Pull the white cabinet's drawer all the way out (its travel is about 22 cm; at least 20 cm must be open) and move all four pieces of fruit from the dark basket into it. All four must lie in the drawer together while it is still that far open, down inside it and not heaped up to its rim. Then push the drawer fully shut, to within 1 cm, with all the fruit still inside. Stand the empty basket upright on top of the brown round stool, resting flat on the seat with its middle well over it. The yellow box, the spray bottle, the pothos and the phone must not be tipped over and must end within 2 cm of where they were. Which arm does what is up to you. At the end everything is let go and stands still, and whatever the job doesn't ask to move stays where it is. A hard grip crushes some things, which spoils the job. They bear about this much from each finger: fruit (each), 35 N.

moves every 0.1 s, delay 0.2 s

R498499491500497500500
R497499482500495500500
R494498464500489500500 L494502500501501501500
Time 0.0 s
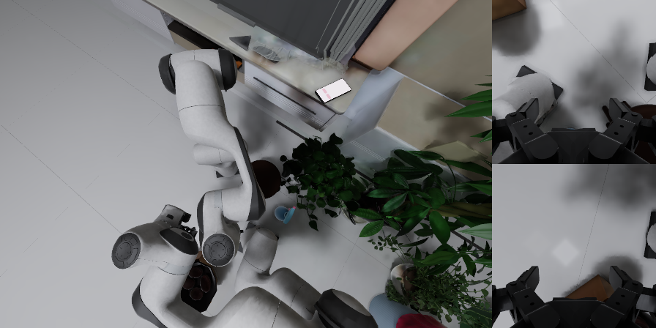C577 R437676222499600500592501460085e546593174 L487677222500600500485500599085e468594339

R492497448500485500500 L487503501501502501500
R494497433499481500500 L477505502502504502500
R497498425499478499500 L468508503503505503500
R503499423499476499500 L457511506505506504500
R507501423499476499500 L450514510507507505500
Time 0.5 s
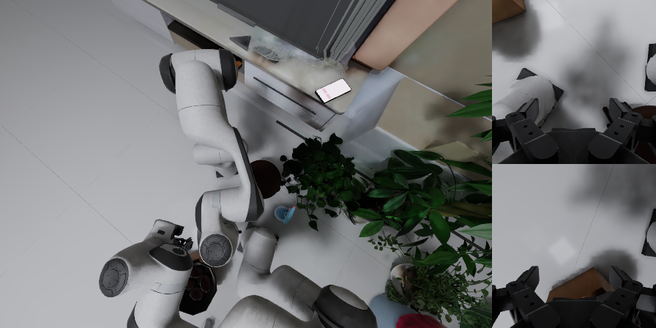C577 R433675208499600501597501474085e548594175 L485677222500600500487500599085e469593339

R513503424498475500500 L439517517509509505500
R517504426498475500500 L431519522510510505500
R523506427498475499500 L421520531512513505500
R527507429499475499500 L414521539514514505500
R532508430499475499500 L413521549516515504500
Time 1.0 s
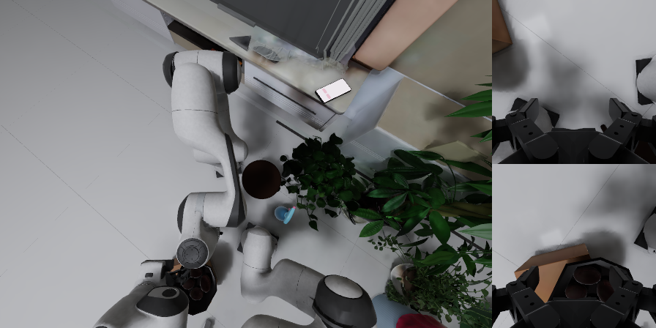C577 R433674180499600501600501504085e553596180 L465680225494600507500493600085e472593338

R535509432499475499500 L415521555516515503500
R537510438499477499500 L421520563517516502500
R538510444499479499500 L426518569517516501500
R532509457499483499500 L433516576517516500500
R527508468498486499500 L438515581517516499500
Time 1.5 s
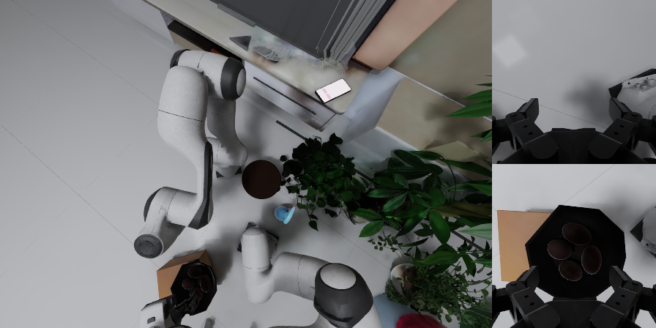C577 R443676153499600501594500533085e558598186 L433687242493597525523477595085e476591335

R518506483498491499500 L447513587518516497500
R512505493498495499500 L453512590518516495500
R508504498498497499500 L462510594517517494460
R506504499 L467508596517517493460
R506504499 L476505599517517491460
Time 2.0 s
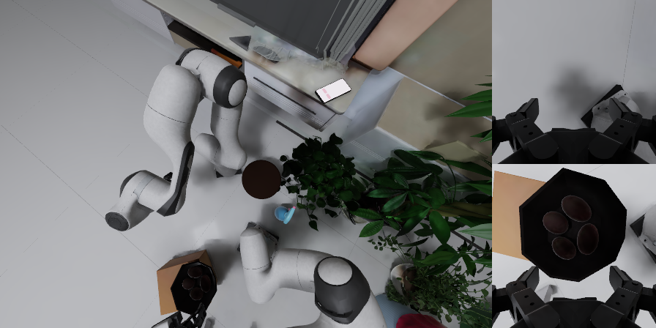C577 R449677143499600501589500545085e560600189 L411692273503590544543459581083e478590332

R506503499 L482503600516517490460
R505503500 L491501601516518489460
R504502500 L498499602515518488467
R503501500 L508498601514518486476
R501500500 L515496600513518485485
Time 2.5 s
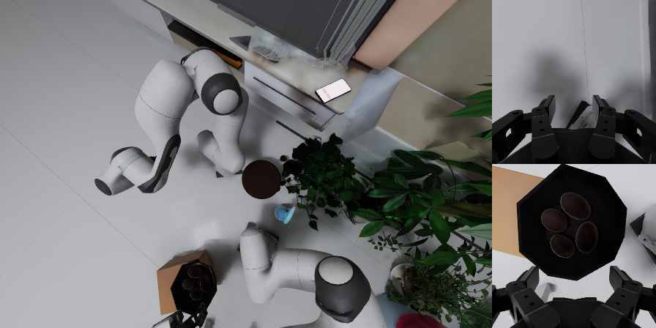C577 R450678143500600500589500546085e561600190 L403694310523579557555441559041e479589329

L524495598513518484494
L530493597512518483500
L539492593511518482500
L545491591510518482500
L552489586509518481500
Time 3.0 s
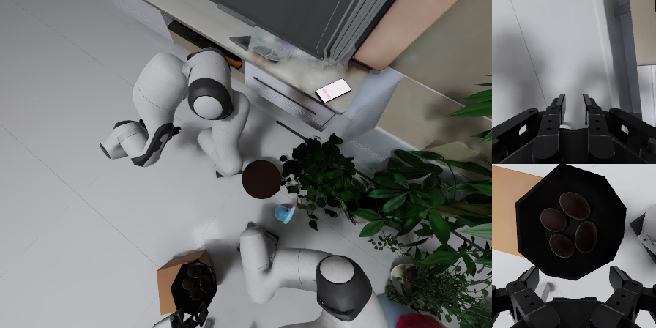C577 R451678143500600499588501547085e562601190 L411694346550565558556425535022e478588326

L558487583508518480500
L564486577506519480500
L568484572506519479500
L570483564504518479500
L570482558504517479500
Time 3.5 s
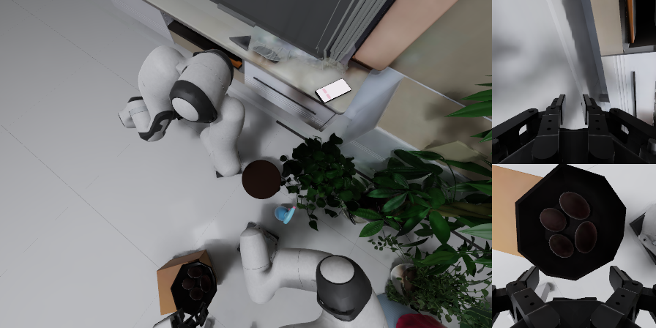C577 R451678143500600499588500547085e562601190 L432692377574547547546412515022e474587323

L569481550503515480500
L567481545502514480500
L563482538501513482500
L561484535500512483500
L558484531499511483500
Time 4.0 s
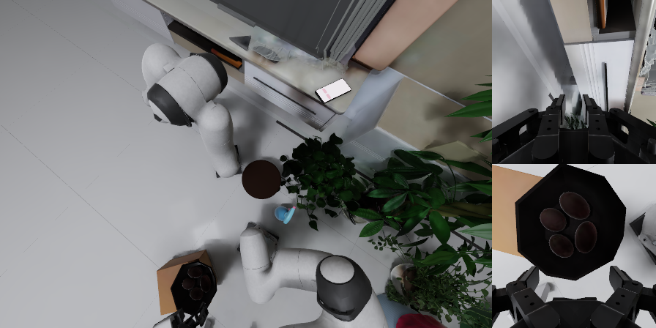C577 R451678143500600499588500547085e561601190 L459687396592528528529404504022e464587320

L556484528499510484500
L553484524498510484500
L550485520498510485500
L543487516498508487500
L537490513497507489500
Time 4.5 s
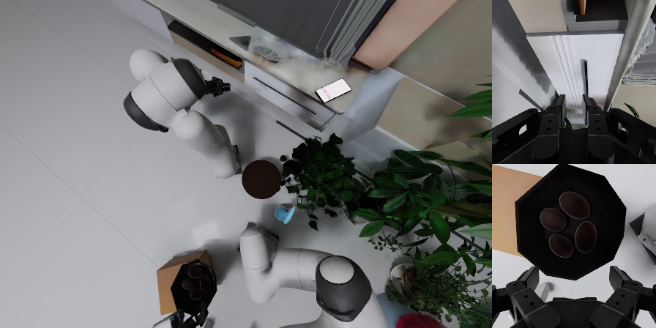C577 R451678143500600499588500547085e561601190 L481683405598513513513401501022e448590317

L523493509498505493500
L511496507498502495500
L502498505498501498500
L498500504
L498501503
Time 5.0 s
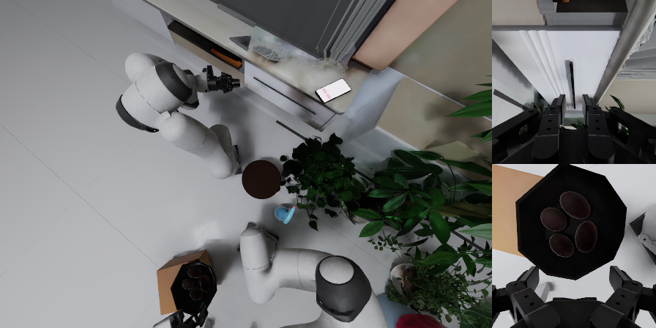C577 R451678143500600499588500547085e561600190 L493680408600503506503400501022e438595319

L499502502
L500502501
hold
hold
hold
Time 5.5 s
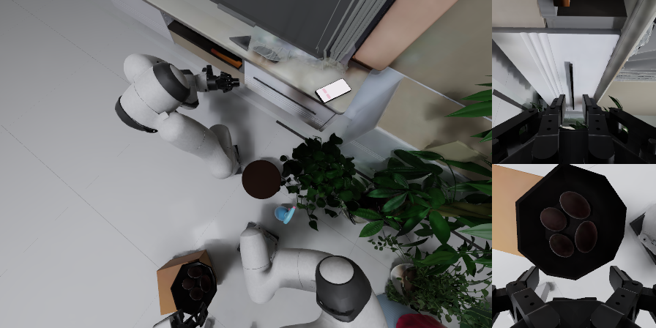C577 R451678143500600499588500547085e561600190 L493680409600503506502400502022e436595319

hold
hold
hold
R498501503501493499466 L509501502
R495503504502486499466 L519502504
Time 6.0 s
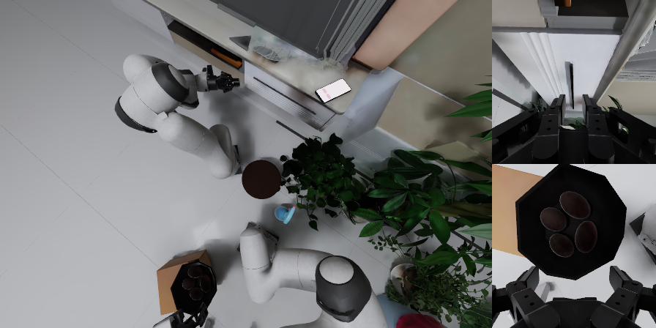C577 R451678143500600499588500547085e561600190 L493680409600502505502400503022e436596319

R490506508504472498469 L535503508
R485509512505462498478 L548503511
R481511513506454497488 L555503512
R477513513505450496500 L557503510
R475514512505447496500 L547503506
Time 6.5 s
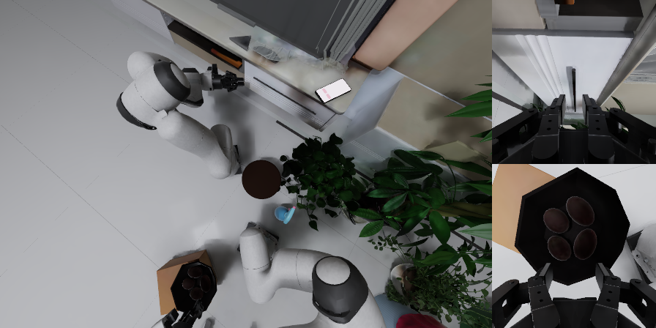C577 R450680146502600504574496567052e558598190 L501681411600504504504400503022e436596322

R474515511505446496500 L536502503501497498500
R474518510505447497500 L527501502502497498500
R473521510505448497500 L522500501502496498500
R477527506503461498500 L515500500502497498500
R480532502502474499500 L510500499502497499500
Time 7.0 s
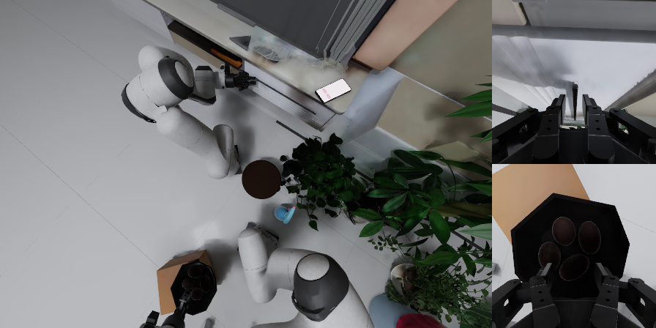C577 R443684151502599513520487597050e547592193 L517682414600504503504400505022e438597327

R484536499500485500500 L506500499502497499500
R487537499500491501500 L504500499503497499500
R489536499500494501500 L504500499503497499500
R490535499500495502500 L504500499502497499500
R490532499500496502500 L505500499502497499478
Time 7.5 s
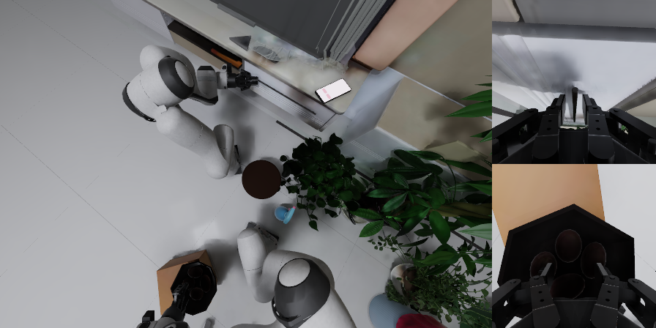C577 R438695151502599515495485599050e537588191 L519682414600503503503400505022e438597327

R490531499500496502500 L505500499501498500478
R491528500500497502500 L505500499501499501481
R491526500500497502500 L504501499500500501490
R491525501500498503500 L504501499500501501493
R491524501500499503500 L504501499500501501493
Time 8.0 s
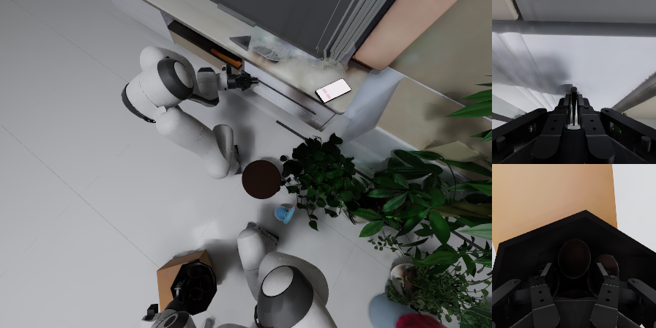C577 R436705150502599515492485599050e529586189 L519682414600501507501400503007e438597326

R495520502 L504501499500501501493
R498517503 L504501499
R501514503 L504501499
R501511502 L504501499
R500510501 L504501499
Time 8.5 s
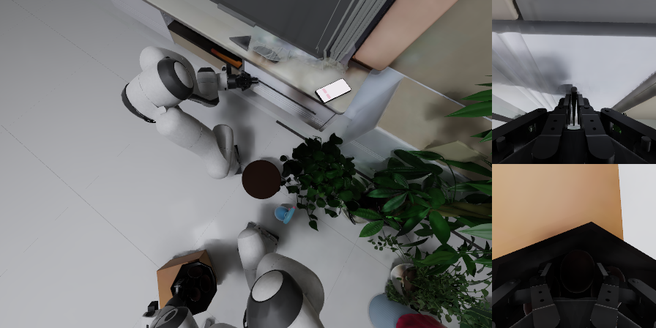C577 R433709150501599514492486599050e524586187 L519682414600501507501400503007e438597326

R500510501 L504501499
R500508501 L504501499
R499503500 L504501499
R498499500 L504501499
R498497500 L504501499
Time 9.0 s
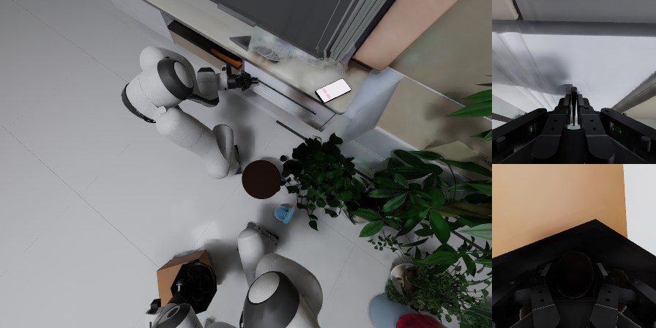C577 R434712150500599515492485599050e523585187 L519682414600501507501400503007e438597326

R498496500 L504501499
R499497501 L504501499
R499497501 L504501499
R499497501 L504501499
R499497501 L504501499
R499497501 L504501499
L504501499
L504501499
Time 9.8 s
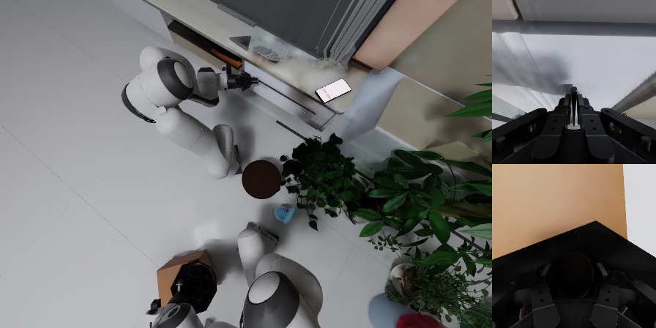C577 R433712150499599515492485599050e523585187 L519682414600501507501400503007e438597326

L504501499
L504501499
L504501499
R501501501501500499493 L499501493
R501502501501499499493 L495501487
R501502500501500499495 L487501475
R501502500 L479501464
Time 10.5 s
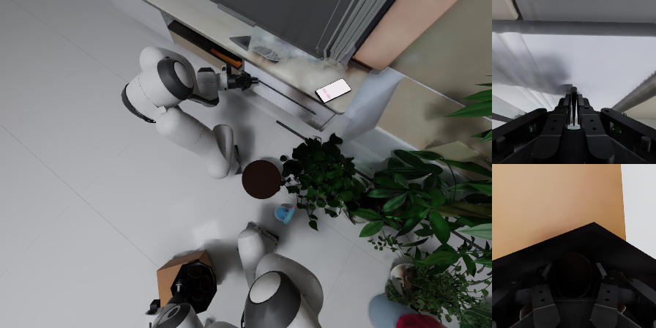C577 R433711150499599515492485599046e523585187 L519682414600501507501400503007e438596325

R501493499 L470501451
R501484499 L464501442499503500493
R501467498 L460501437499504500493
R501453497 L459501435499504500493
R501442496 L459501435498505500493
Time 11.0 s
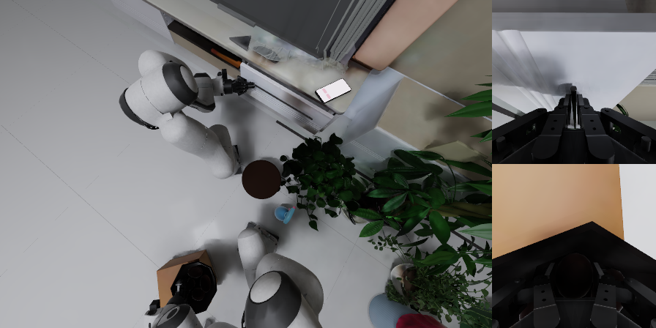C577 R433710151499599516492484598043e525586187 L512682404600502510502400501007e443592317

R502438495 L460501435498505499493
R504447495497498499500 L460501436499504499493
R505458494496498499500 L461501437499503499493
R506476493496497498500 L466501443498503500493
R507489492496497497500 L470501449497503500493
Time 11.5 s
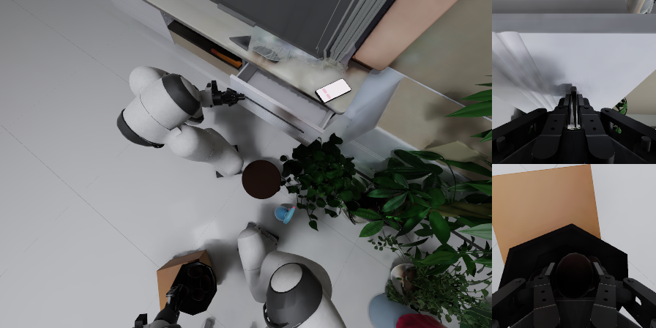C577 R432691152497598519494481598043e534588190 L499682385600502508502400501007e446590303

R507497491496498496500 L476500457497503500493
R507500491496498496500 L480500463497504500493
R506500491496498496500 L487500473497504500493
R505500490496498496500 L492500480497504500493
R504499492496498497500 L495500484497505500493
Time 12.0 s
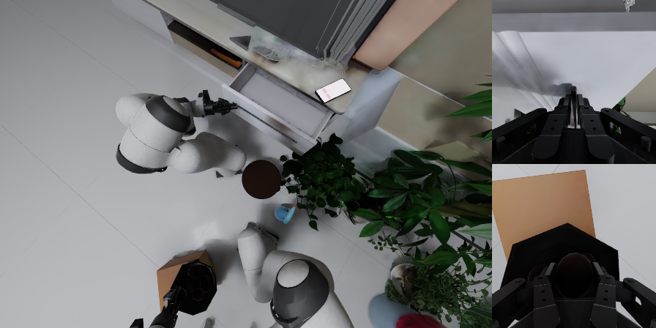C577 R432687152497598519493481598043e537588191 L489682372600502509502400500007e443592288

R502499494498499498500 L496500486496505500493
R500500497 L496500486496505500493
L496500486496505500493
L496500487497505500493
L498500488497504500493
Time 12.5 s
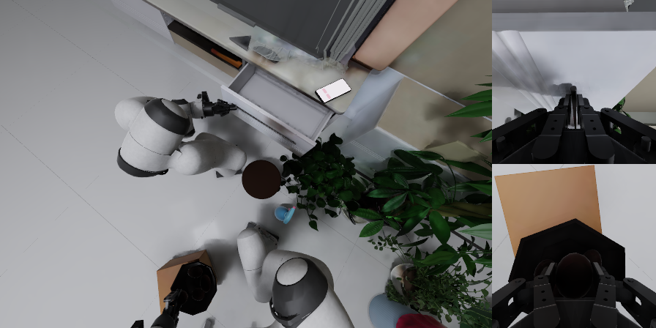C577 R433686150499599515491485598043e537588192 L489682371600502510502400500007e443593286

L500501491498503500493
L502501494
L502501495
L502501495
L502501495
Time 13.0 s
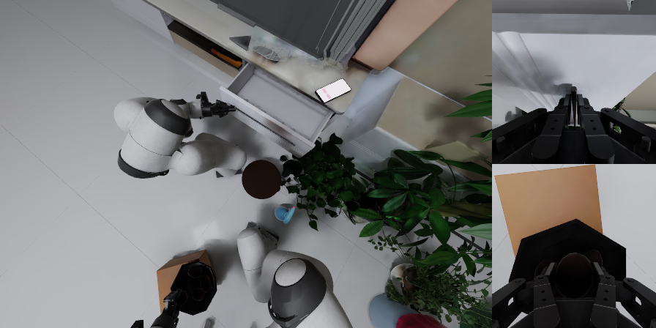C577 R433687150500599515491485598043e536588192 L487682369600503507502400502007e443593285

L502501495
L502501495
L502501495
L502501495
L502501495
L502501495
R503491508499504500500 L502501495
R505482515499507500500 L502501495
R513474533497517501500 L502501495
R520469547496525501500 L502501495
R530468567494536503500 L502501494
R538470581493543504500 L502501495
R547474591493549505500 L502501495
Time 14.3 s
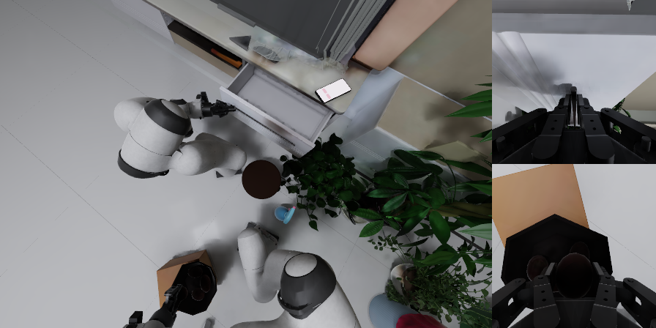C577 R435680159504599513507486599043e543591193 L487682369600503507502400502007e443593285

R553477595493553506500 L502501495
R557479595494555508500 L502501495
R559480595496557509500 L502501495
R562481594499557508500 L502501495
R565481592501558508500 L502501495
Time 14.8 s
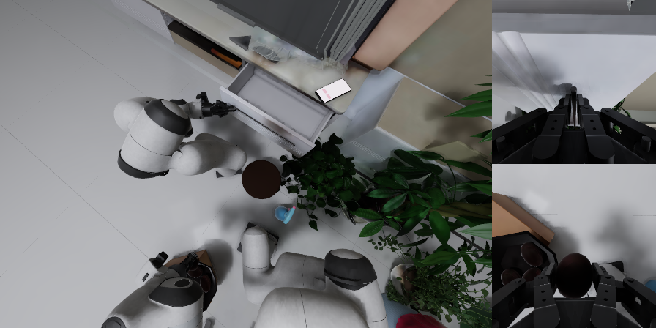C577 R450668193506600500564496577043e565604188 L487682369600503507502400502007e443593285

R568481588502558506500 L502501495
R570480586503558505500 L502501495
R573477583503557503500 L502501495
R574475582503557502500 L502501495
R575474582503556500500 L502501495
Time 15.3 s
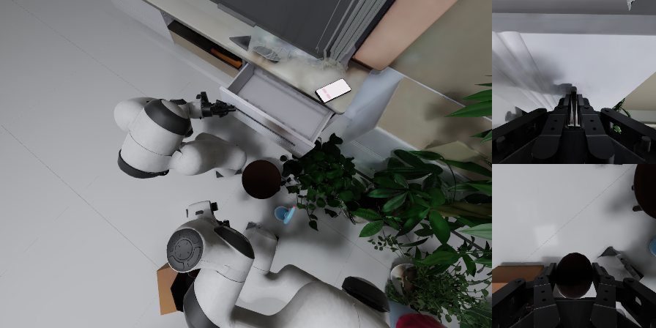C577 R474660227496600497599505516043e575618167 L487682369600503507502400503007e443593285

R574474583502556499500 L502501495
R572474586501555498500 L502501495
R569475590500554497500 L502501495
R566476596501553496500 L502501495
R565477600500552495500 L502501495
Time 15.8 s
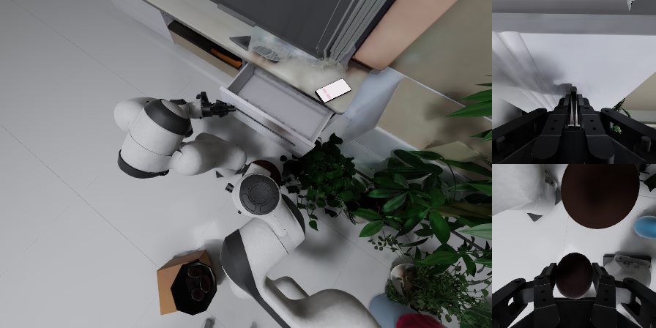C577 R502650255490599502586510450043e565615154 L487682369600503507502400503007e443593285

R564479603500552495500 L502501495
R565480604500551494500 L502501495
R566482605500551494500 L502501495
R566483605501551495500 L502501495
R564486603502549496500 L502501495
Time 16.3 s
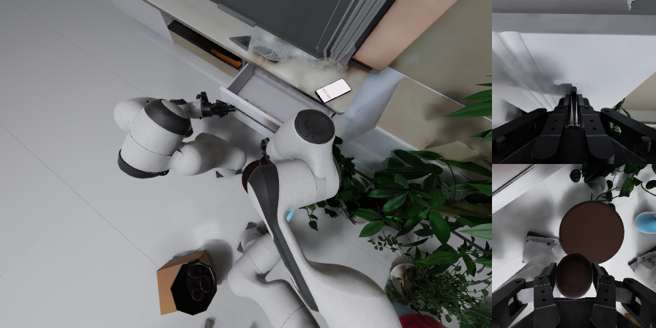C577 R526642288492599507539510408043e550598167 L487682369600503507502400503007e443593285

R564489601503548496500 L502501495
R564497595505545495500 L502501495
R564504590506543493500 L502501495
R561518580507537492500 L502501495
R560530571507533491500 L502501495
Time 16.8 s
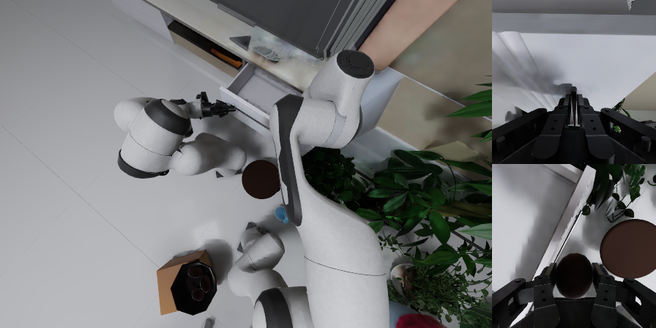C577 R550639320497599513481513403043e530587194 L487682369600503507502400503007e443593285

R553544558506526491500 L502501495
R546553549505521492500 L502501495
R536558539503515494500 L502501495
R529559533503511495500 L502501495
R522557527502507496500 L502501495
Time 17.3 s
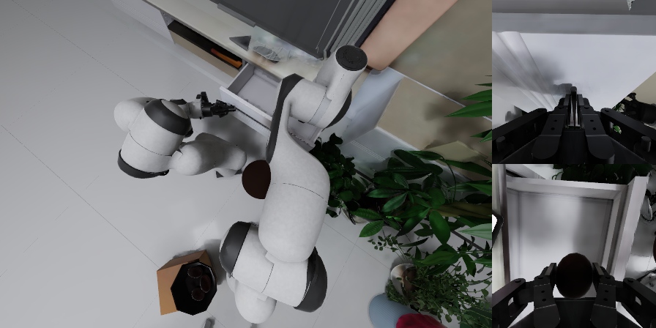C577 R568651341509598520451521415043e514591218 L487682369600503507502400503007e443593285

R517557524502504497500 L502501495
R514555520502502498500 L502501495
R512552518 L502501495
R511549516 L502501495
R510546514 L502501495
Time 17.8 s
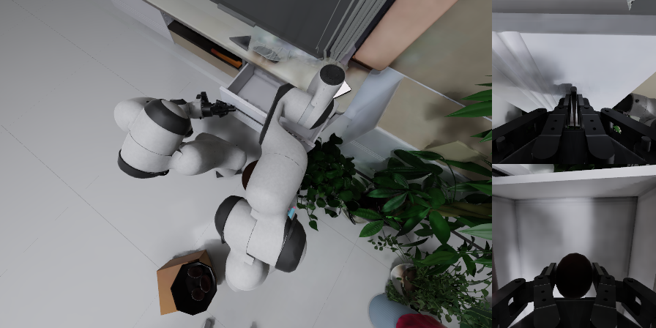C577 R575671349514597519445524420043e509597232 L487682369600503507502400503007e443593285

R509543513 L502501495
R508541513 L502501495
R508539512 L502501495
R507537512 L502501495
R507532510 L502501495
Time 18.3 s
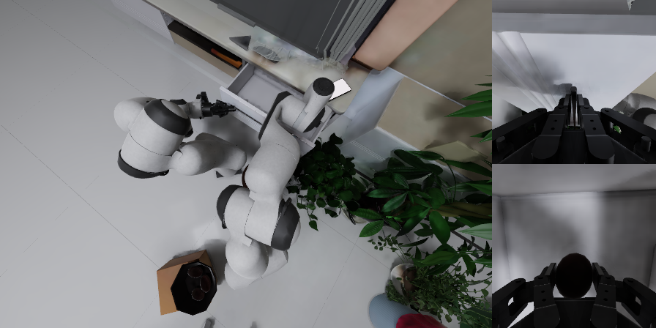C577 R577687353514597519444524420043e509603240 L487682369600503507502400503007e443593285

R506528510 L502501495
R504518508 L502501495
R503511507 L502501495
R502505507503499500500 L502501495
R502503506503499500500 L502501495
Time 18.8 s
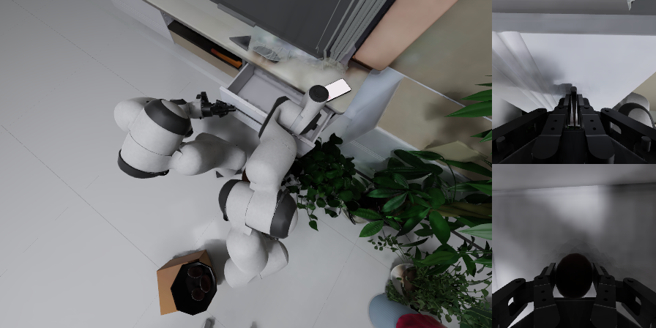C577 R579697354515597518444523420043e509607244 L487682369600503507502400503007e443593285

R502502506503499500500 L502501495
R502503506 L502501495
R501503504 L502501495
R500502503 L502501495
R500502501 L502501495
